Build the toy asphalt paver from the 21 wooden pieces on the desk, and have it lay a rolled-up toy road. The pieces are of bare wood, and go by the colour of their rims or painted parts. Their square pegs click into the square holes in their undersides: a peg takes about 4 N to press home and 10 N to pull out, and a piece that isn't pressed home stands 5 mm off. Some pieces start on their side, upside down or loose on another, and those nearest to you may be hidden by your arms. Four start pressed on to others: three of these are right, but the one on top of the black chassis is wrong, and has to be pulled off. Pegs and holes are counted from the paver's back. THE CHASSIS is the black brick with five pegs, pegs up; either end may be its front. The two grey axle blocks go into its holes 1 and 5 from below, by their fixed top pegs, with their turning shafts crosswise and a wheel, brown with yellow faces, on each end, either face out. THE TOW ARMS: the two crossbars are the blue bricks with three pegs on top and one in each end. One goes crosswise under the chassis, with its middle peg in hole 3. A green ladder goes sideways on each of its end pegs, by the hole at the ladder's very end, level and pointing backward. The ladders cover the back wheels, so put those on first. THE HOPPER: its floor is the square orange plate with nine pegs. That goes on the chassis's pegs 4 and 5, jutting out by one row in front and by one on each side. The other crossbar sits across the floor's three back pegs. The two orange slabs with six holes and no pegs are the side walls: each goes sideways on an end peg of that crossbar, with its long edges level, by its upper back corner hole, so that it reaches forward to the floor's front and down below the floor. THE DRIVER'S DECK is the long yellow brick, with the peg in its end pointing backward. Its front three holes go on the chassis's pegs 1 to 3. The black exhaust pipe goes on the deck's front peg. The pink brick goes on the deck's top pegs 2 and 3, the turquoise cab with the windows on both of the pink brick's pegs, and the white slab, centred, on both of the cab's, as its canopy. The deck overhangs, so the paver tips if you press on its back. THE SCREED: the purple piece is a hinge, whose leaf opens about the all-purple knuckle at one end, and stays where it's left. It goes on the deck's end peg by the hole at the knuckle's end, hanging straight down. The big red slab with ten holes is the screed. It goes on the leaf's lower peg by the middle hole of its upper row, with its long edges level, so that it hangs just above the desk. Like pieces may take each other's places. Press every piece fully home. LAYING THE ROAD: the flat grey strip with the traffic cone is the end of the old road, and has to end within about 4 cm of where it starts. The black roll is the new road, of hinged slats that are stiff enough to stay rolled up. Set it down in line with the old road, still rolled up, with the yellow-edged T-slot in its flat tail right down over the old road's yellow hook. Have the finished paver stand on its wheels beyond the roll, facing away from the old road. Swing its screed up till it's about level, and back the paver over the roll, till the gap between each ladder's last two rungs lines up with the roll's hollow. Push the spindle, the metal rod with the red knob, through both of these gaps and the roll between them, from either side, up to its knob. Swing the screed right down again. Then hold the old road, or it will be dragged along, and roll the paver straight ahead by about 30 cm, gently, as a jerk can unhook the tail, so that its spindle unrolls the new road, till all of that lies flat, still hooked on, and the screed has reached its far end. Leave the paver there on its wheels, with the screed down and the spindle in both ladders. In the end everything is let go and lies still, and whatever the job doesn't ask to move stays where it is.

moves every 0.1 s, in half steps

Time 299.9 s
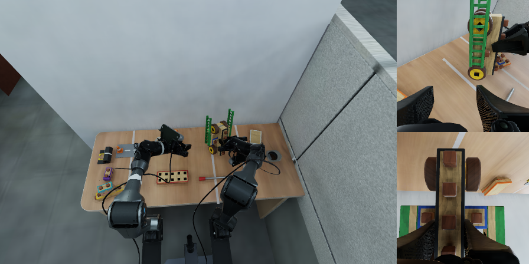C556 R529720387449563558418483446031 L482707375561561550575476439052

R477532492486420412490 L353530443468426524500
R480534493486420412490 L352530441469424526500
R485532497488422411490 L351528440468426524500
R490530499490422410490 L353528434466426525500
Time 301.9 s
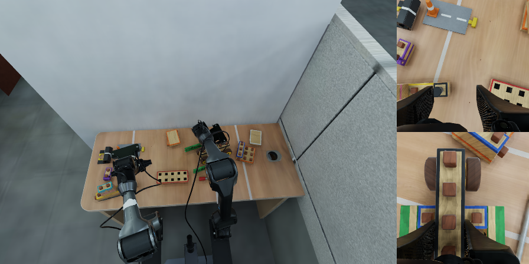C556 R520737386531594512536500407031 L428716350487592538593499536052

hold
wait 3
R500504500
R500508500
R500514500
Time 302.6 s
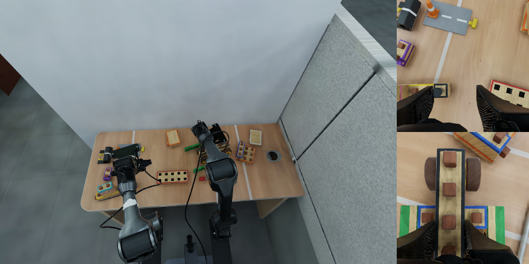C556 R520738387531594513536501407031 L428716350486592538593499536052

R501516497500502500490
R501518497
R501518497
R501518497
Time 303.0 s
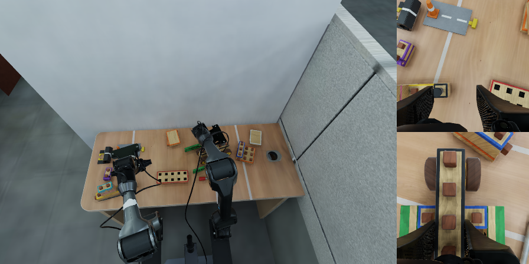C556 R520739387531594513535501406031 L428716350486592538593499536052

R501518497
R501518497
R501518497
R501514497
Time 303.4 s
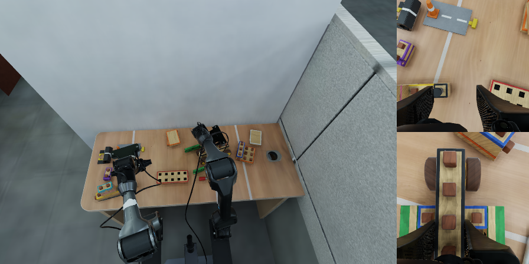C556 R520741387531594513536501407031 L428716350486592538593499536052

R503512496
R502512495
R500512496
R500512496
R500512496
R500512496
R500512496
R500500500500500500490
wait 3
R500500500500500500523 L518508516498516501491
R500500500500500500523 L536516528496530502491
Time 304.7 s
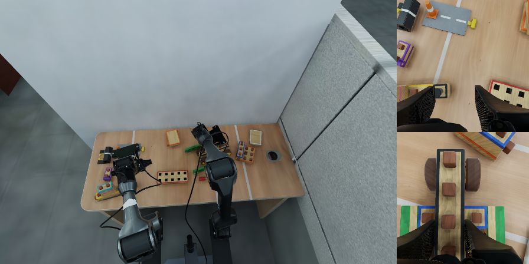C556 R520741387532594513536501407034 L428716350487591538594499535049

R500500500500500500519 L567530552493556504495
L591542571491576505500
R493476495 L606548581490588503500
R486454492503498501500 L613546587492592502500
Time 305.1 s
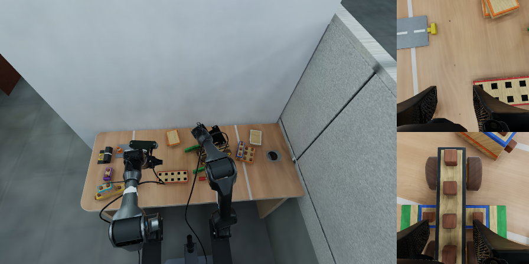C556 R520741387531594514536502407053 L442723361500593536600503492044

R473414488515494508500 L613546587494592501500
R463380486529490516500 L615546586494592501500
R502400487524470514500 L614546584492592502500
R545438487511450508500 L616544583493592504500
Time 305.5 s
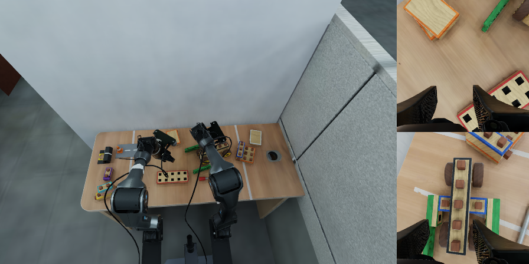C556 R517726385524593527544515411053 L459731376515595527582503443044

R584480491496438500500 L615546581492592502500
R598498497491434496500 L616546576490592503500
R599504498490434494500 L597540557489578501500
R599504498490434494500 L581534540489564501500
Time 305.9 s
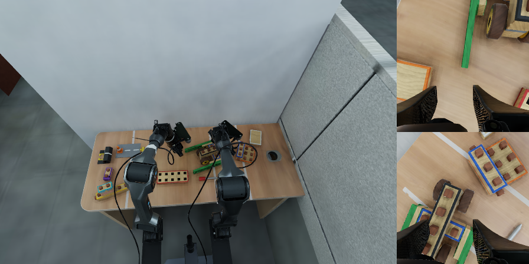C556 R534726384516595528572508431053 L476738390523596516547503412044

R599502498490434494500 L547520515491536500500
R600502500489434492500 L528510501493518499500
R599514506489436492500 L513504491493506499500
R596524514492438493500 L510504490495504498500
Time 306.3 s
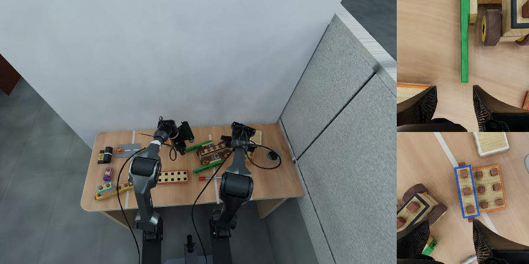C556 R550729383509597524591501459053 L479739392524596512537503407044

R565538519495458496500 L509504491495502498500
R534548525502478499500 L509504491495502498500
R512530523505494502500 L507504492495502498500
R504512516505498502500 L506502494
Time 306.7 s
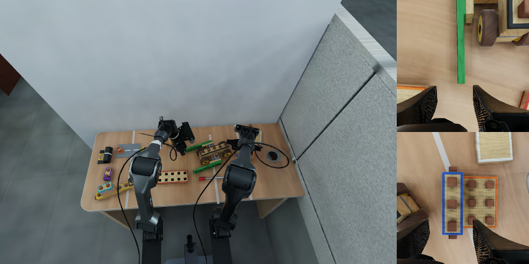C556 R556736385507597523596499473053 L480740391524596510536500407044

R500500509 L504500498
R501496506
R501496506
R501496506
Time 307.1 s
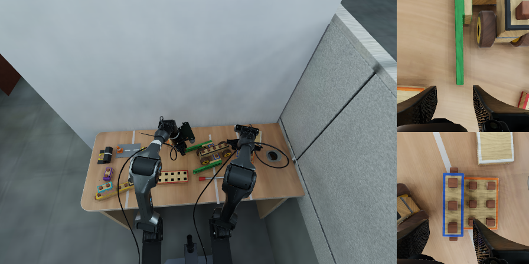C556 R556737385507597523596500473053 L480740391525596509536500407044

R500496504
R502496504
R502496504
hold
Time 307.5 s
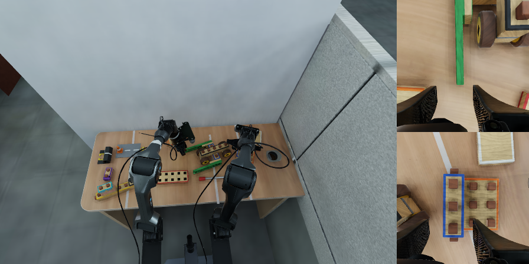C556 R556736386506597524596500473053 L480740391525596509536500407044

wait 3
R502506504502500499491 L502508499
R503516505500500500491 L505516497
R502532508500500500494 L510532497499500503500
R502546508 L513546495
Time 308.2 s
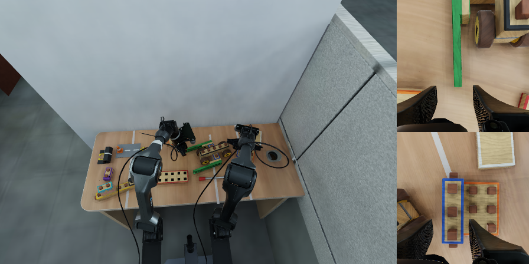C556 R557738387507597525596500473044 L481741391525597509535499407044

R501554506 L513554500
R501558506 L510556501
R502550504 L506548503
R501542502 L506538503
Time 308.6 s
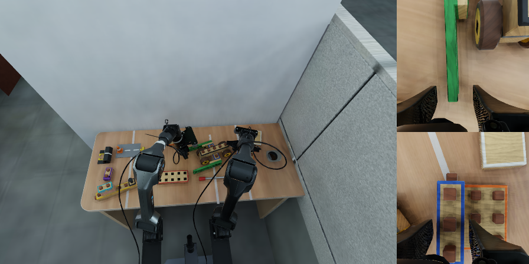C556 R557745389507596525596500473044 L483749390524597507535499406044

R499526498 L504524503
R497516495 L501514502
R498510492 L500508500
R498508492 L499506498
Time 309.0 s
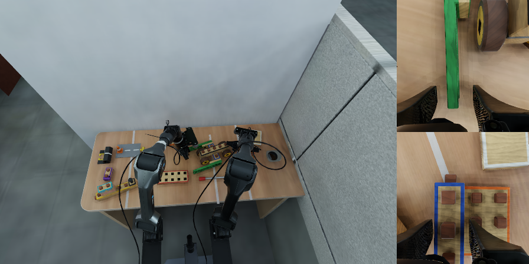C556 R558748390507596526596500473044 L484751391524597508535499406044

R497508490 L499506498
R497508490 L499506498
R498508492 L499504498
R498504496
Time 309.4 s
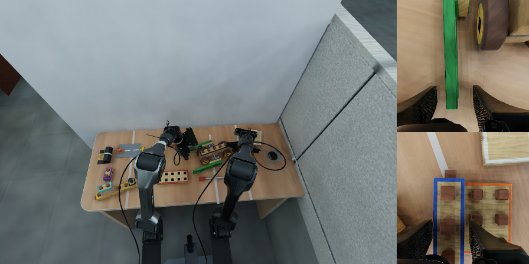C556 R557749389507597525596500473044 L484752391523597508536499407044

hold
hold
hold
R500500500499502498460 L500498500500500500460
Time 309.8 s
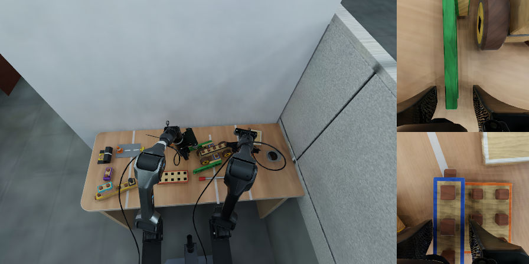C556 R557749389507597525596500473037 L484752391523597508536499407037

R500500500500502500460 L500498500500500500460
R498500501500500500470 L500498500500500500470
R500500500499500498470 L500500500500500500490
R500500500499500498470 L500498500500500500491
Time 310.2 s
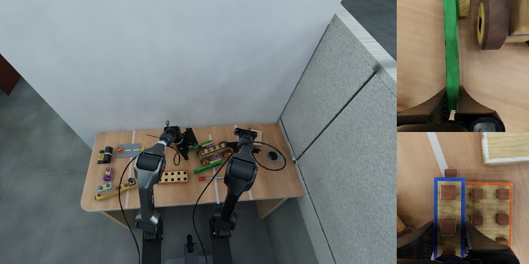C556 R557749389507597525596500472031 L484752391523597508536499407009

L500500500500500500491
hold
hold
hold
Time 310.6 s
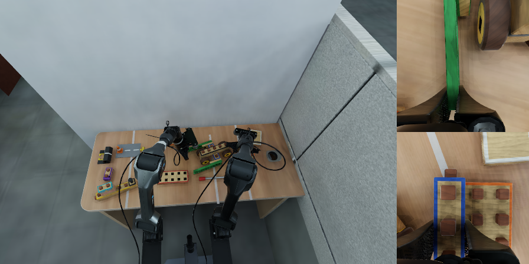C556 R557749389507597524596500472031 L484752391523597508536499407009

hold
hold
R500476500
R499454498
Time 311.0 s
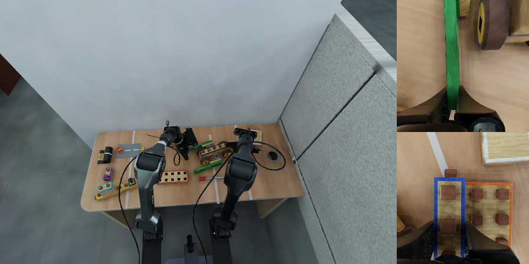C556 R557748388507597523596500472031 L484752391523597508536499407009

R482414496502488499490
R465378499508478498490
R449356498511466496490
R435354497511460496490
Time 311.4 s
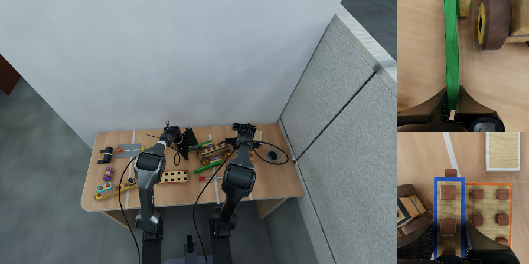C556 R553732387506597525599498483031 L484752391523597508536499407009

R417372493511450496490
R403392489513442495490
R385446485515430494490
R373492485517422493490
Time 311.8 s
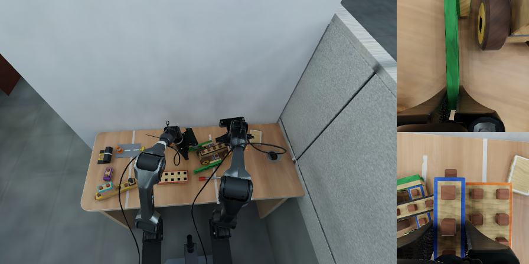C556 R538719385500595531599495515031 L484752391523597508536499407009

R410530497512442498490
R452548512509468500490
R485526519510488501490
R493508517508496502490
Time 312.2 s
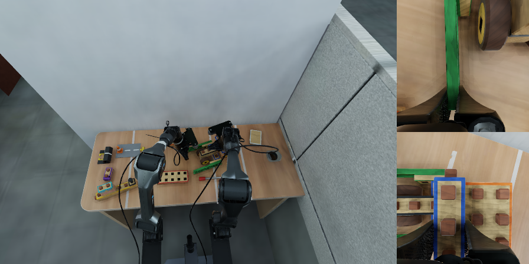C556 R529726385495594532594493534031 L484752391523597508536499407009

R495494512507498501490
R493492508505498502490
R495492507505498502490
R495492507505498502490
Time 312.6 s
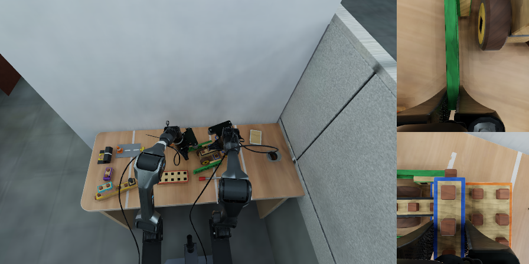C556 R529726385495594533594493534031 L484752391523597508536499407009

R497492506
R496494505
R498494501
R498496501
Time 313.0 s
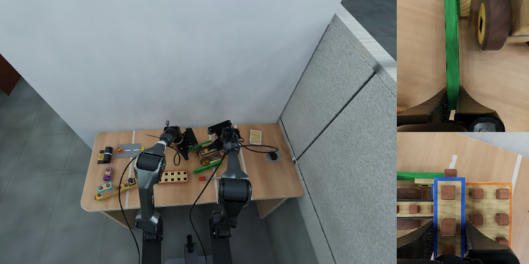C556 R529726386494594534593493535031 L484752391524597509536499407009

R500496500
R500496500
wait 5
R498502505501500497490
R496504509502498495490
R498502508
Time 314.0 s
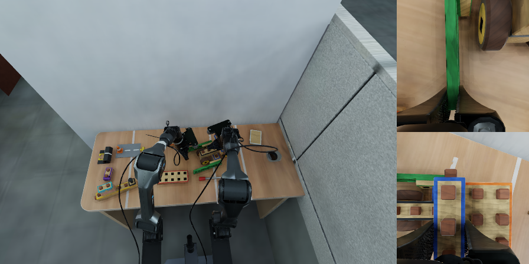C556 R528725387495593536593492536031 L484752391524597509536499407009

R498504505
R502504504
R504504503
R504504503
R504504503
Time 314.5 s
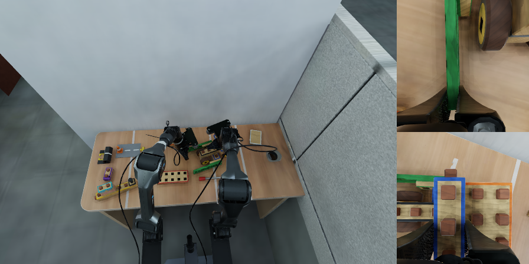C556 R528725387495593536593491536031 L484752391524597509536499407010

R504504503
hold
hold
hold
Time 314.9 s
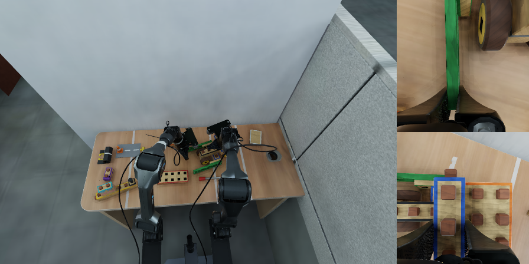C556 R528726387496593535593490536031 L484752391524597509536499407010

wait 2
R498504501
R499508503
R499516498497500499490
R500522491
R499520489
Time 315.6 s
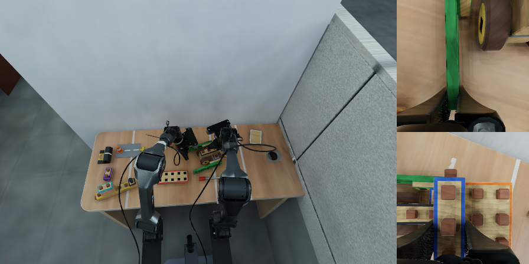C556 R528727388496593536593490536031 L484752391524597509536499407010

R500516491
R500510496
R502508499
R503508501
R504508503
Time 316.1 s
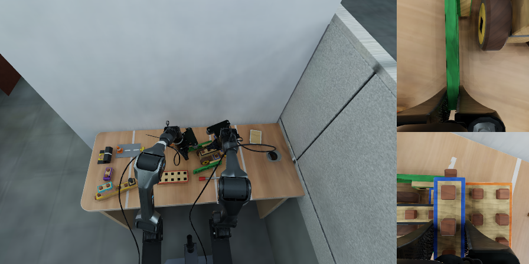C556 R528728388496593536593490536031 L484752391524597509536499407010

R505508504
R505508504
R505508504
R506508506
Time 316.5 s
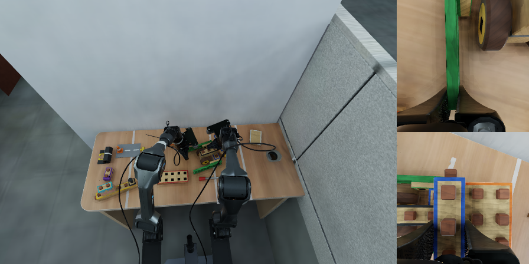C556 R528728389496594535593490536031 L484752391524597509536500407010

R507508508493500504490
R505506509486500508490
R504500507482500510490
R502500504481502511490
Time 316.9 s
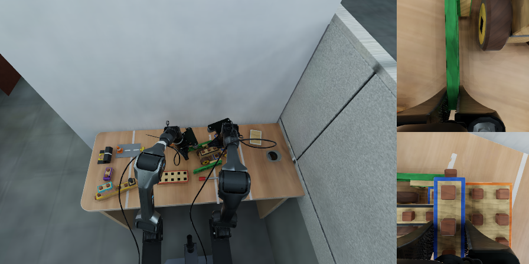C556 R529729389494596527593496536031 L484752391524597509536500407010

R501500502489502508490
R501500502494500506490
hold
hold
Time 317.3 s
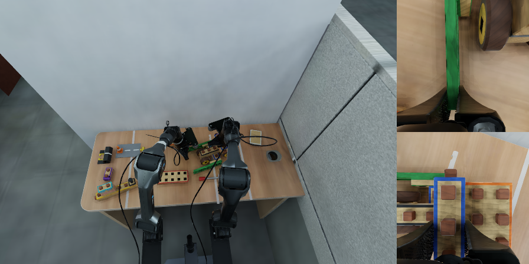C556 R529729390492597524593499536031 L484752391524597509536500407010

hold
hold
hold
hold
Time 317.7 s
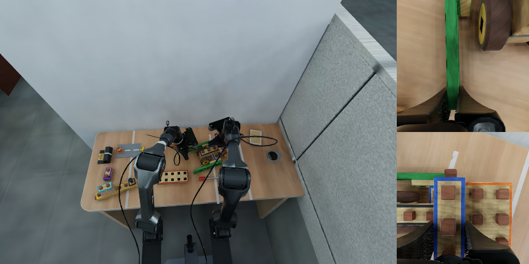C556 R529729390491597523593499536031 L484752391524597509536500407010

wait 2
R498524488491500500490
R497546474482500501490
R497560461475500500490
R497574449466500500490
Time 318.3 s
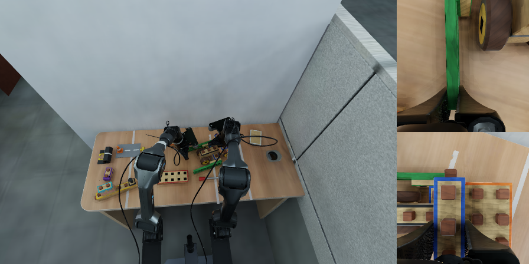C556 R529729390491597523593500536031 L484752391524597509536500407010

R497570449468500499490
R496564450470498500490
R497560452472498499490
R497560452470498500490
R497524479489500501490
R498490505509500500490
R497494504506500499490
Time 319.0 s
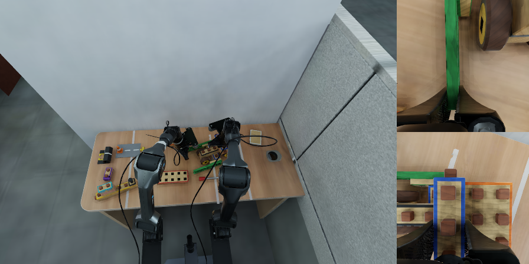C556 R529730390491597522593500536031 L484752391524597509536500407009

hold
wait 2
R500500500504500498514 L500498500500500500521
R500500500502500499512 L500500500500500500521
R500500500502500499510 L500500500500500500516
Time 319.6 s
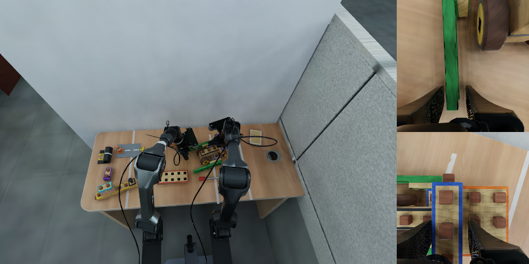C556 R529730391491596526593499536042 L484752391524597509534500406028

R500502491
R500504488
R499504489
R500504491
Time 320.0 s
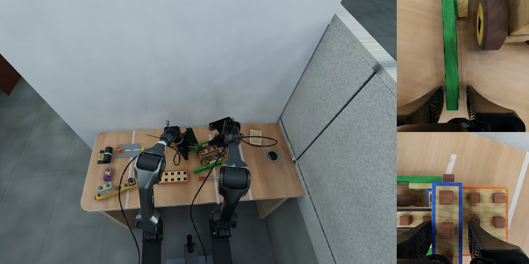C556 R529730391491596526593499536042 L484752391524597509534500406029

R500504491
R499504494
R501484493 L492474498
R503466489 L488450495
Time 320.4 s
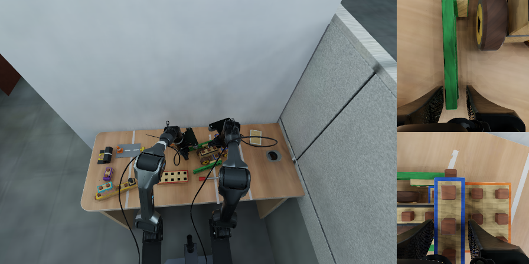C556 R529730390491597524593500536042 L484752391524597508535500406029

R506444481503504501500 L475406491500496500500
R508430477504506500500 L462372493503494501500
R512444468507514501500 L418398497504454500500
R516464462507522501500 L382438496505416497500
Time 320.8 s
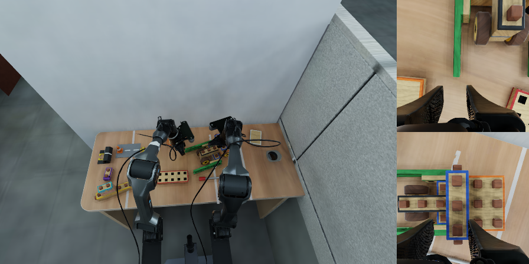C556 R529720384491596525594500533042 L476734388523597511547499412029

R520482441510534501500 L355478497506388494500
R522492424513544502500 L347496499505378493500
R527490403517556502500 L346498502508376493500
R530486392522564502500 L347494503511374494500
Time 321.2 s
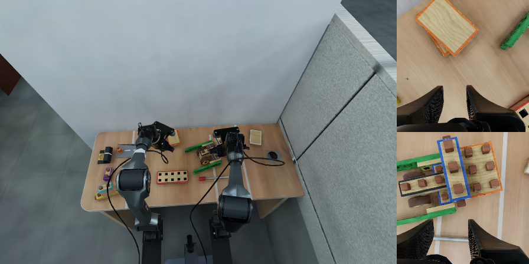C556 R532718369497595532600500510042 L452733387513596525592498460029

R528486405520558503500 L346492502511374494500
R525488425517548502500 L346492502511374494500
R517492461512530500500 L345492500511374494500
R511496487507514501500 L344492498509374495500
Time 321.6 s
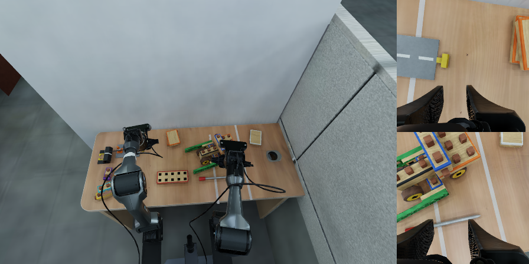C556 R535717357505592538599501486042 L428733385495595530595495530029

R507498501504506500500 L344492498510374497500
R505498504 L343492501510374497500
R503498505 L343494496509376495500
R504498507 L343494492506376494500
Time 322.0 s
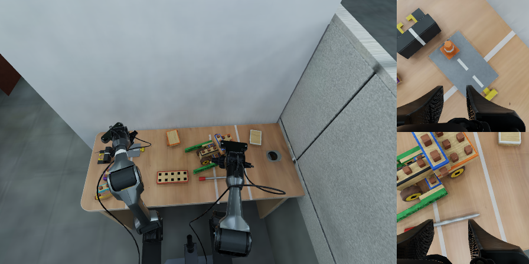C556 R535717356505592539599501485042 L403732385477594524552491585029

R504498507 L348504489502380495500
R503498505 L353514489497382495500
L396540488487420493500
L437558489479454491500
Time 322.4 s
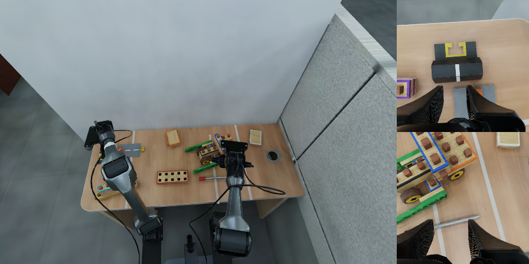C556 R536716357506592540599501484042 L382736383472596505496493600029

L470546491482484492500
L487524498489496497500
L493504499
L494496501
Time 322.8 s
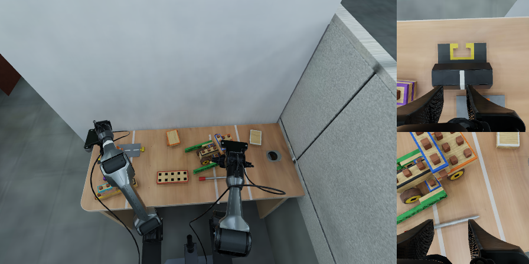C556 R536716357506592540599501484042 L381741383475597498492500600029

L492496502
L491496500
L493498499
L495500498
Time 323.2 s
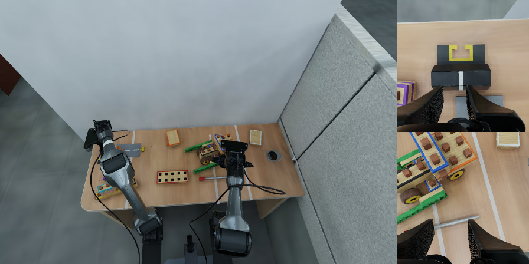C556 R536716357506592540599501484042 L380740383474597499492499600029

hold
hold
hold
hold
L499508503500500500540
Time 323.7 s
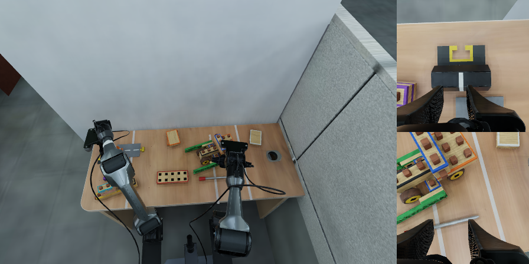C556 R536716357506592540599501484042 L380740383474596498492500600036

L497516506500500500540
L491530509502500499540
L487540514502500499536
L484546513502500499523
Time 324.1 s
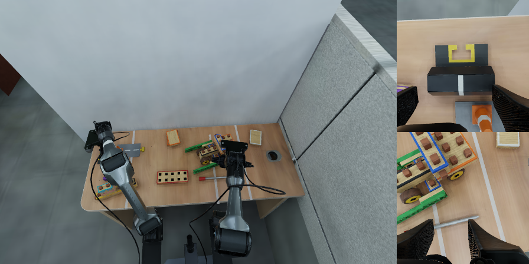C556 R536716357506592540599501484042 L379745383475597497492502600094

L483548511504500500509
L486542508
L489534506
L495524503
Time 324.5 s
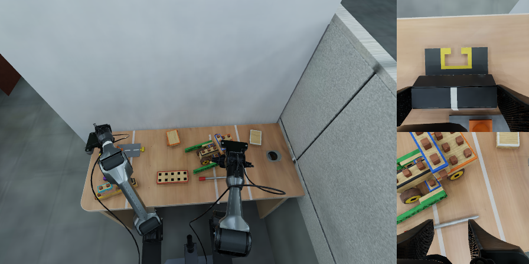C556 R536716357506592540599501484042 L377751384475597498492500600098

L498514501
L501508502
L500506500
L500506500
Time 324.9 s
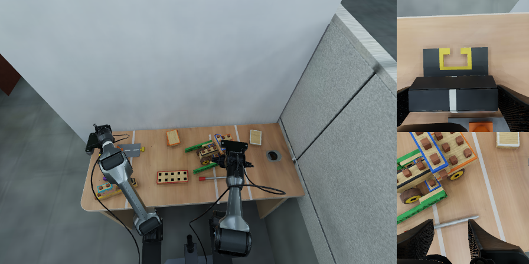C556 R536716357506592540599501484042 L377752385475597498493500600098

L500506500
L502504499
L500502500
hold
